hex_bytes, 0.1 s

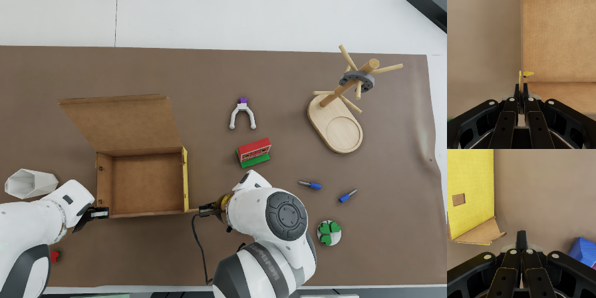R -12 668 -62, -34 94 -4, 93 34 13, 0. L -337 668 -75, 0 100 -1, 100 0 6, 6. Camera 751, 2 99 15, 100 -2 0

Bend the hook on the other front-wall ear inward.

7FB7E580B7FD7FA7F6FFF800800800800800800FEF
